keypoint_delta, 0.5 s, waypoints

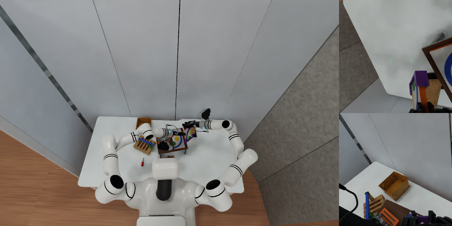R 104 1115 647, -72 59 37, 65 36 67, 26. L 93 1144 583, 69 66 29, -72 58 38, 11. Camera 1384, 0 83 55, 100 1 0

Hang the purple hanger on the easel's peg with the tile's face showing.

R501501500516509517483490483 L501501499490508503509494494
